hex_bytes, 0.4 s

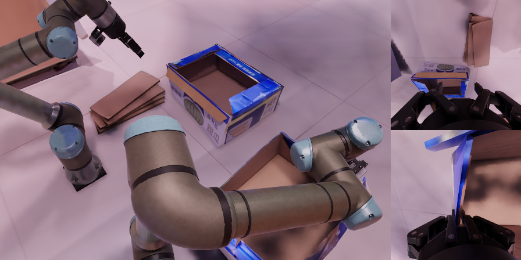R 411 762 484, 8 95 31, -78 25 -58, 19. L -229 583 892, 36 88 31, -64 -1 77, 88. Camera 1009, 0 76 64, 100 0 0

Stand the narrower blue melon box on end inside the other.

7C17B672289580C7DCFFD800800800800800800000
